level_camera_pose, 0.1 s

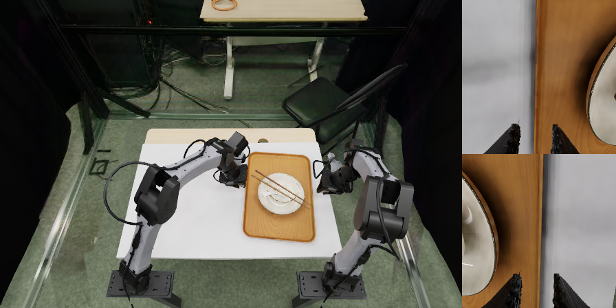R 314 909 448, -35 94 4, 93 35 -10, 24. L 15 910 477, 34 94 -5, 93 -34 -11, 24. Camera 979, -2 83 56, 100 3 0
R578727362465594504593535490024 L504727369534594495593466489024

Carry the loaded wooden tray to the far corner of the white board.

R577733362465594503593535490024 L505733370534594495593466489024
